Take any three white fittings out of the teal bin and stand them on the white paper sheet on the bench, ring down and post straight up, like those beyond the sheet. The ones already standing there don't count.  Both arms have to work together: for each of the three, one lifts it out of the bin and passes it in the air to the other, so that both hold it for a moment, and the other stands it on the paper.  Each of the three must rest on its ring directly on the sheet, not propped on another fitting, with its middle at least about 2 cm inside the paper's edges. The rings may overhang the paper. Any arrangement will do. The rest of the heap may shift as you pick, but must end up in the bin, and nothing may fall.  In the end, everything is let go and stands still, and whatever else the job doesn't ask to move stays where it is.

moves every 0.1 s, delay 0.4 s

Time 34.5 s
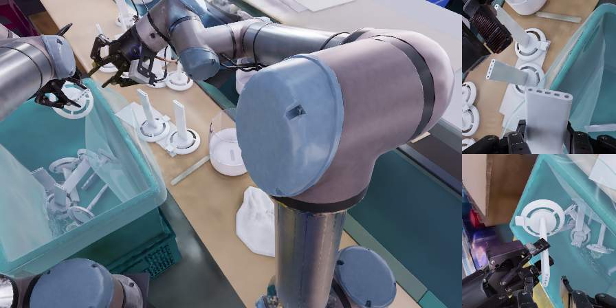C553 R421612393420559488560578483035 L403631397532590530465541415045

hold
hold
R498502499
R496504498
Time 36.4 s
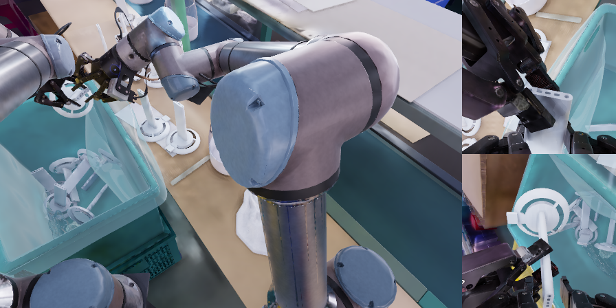C553 R407622390419557488558578478035 L403631398532590531465541416045

R500501500500500500489
R500501500500500500489
R500501500500500500489
hold
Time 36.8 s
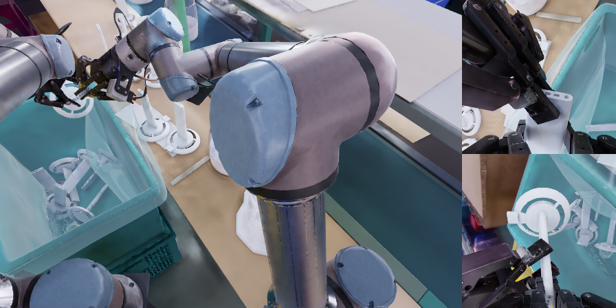C553 R407622390419557488558578478011 L403631398532590531465541416045

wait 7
L501499500500500500528
L501499500500500500528
L498493498500500500528
L495487497500500500528
L487469492500500500523
L479453487500500500508
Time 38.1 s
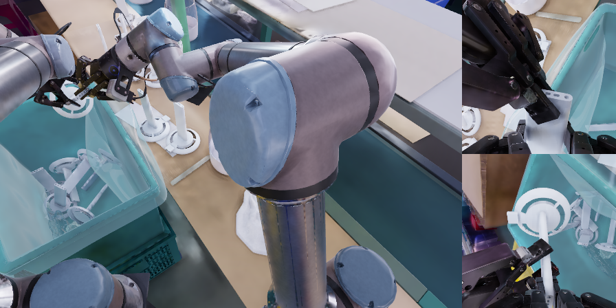C553 R407622390419557489558578478011 L403631398532590531465541416045

R502499506499502499490 L473440483
R503498512498503499490 L469432480
R506496526493509497490 L473439482
R509495539489515495490 L477449485
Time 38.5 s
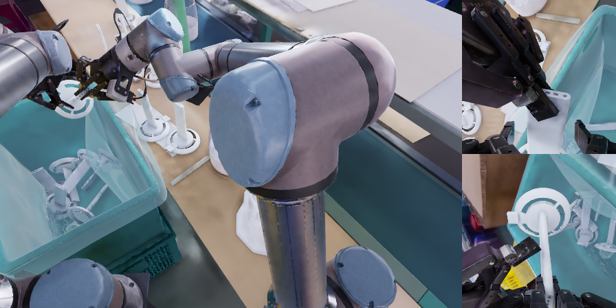C553 R407623390419557488558578478011 L401627396532590530465541415072

R512494550481526492490 L485465490
R514493557474536490490 L491479494
R515493562469545489490 L495488497
R515493565467550490490 L498494498
